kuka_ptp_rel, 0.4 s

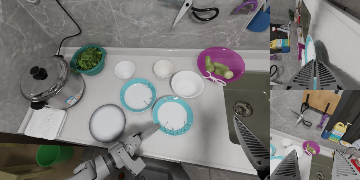R joints -70 13 -26 -168 -103 -61 69, 455 -242 369, 92 -8 -37, 6 -93 35, 118. L joints 69 38 22 -112 68 -14 -9, 454 4 64, 65 -65 -38, -26 27 -92, 4. Camera 357 1 694, 39 20 -90, 16 -98 -15

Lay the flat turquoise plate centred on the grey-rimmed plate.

L: PTP_REL {A1 1.53, A2 0.76, A3 -1.18, A4 -1.17, A5 -0.31, A6 0.59, A7 0.13}
L: GRIP(0.0)
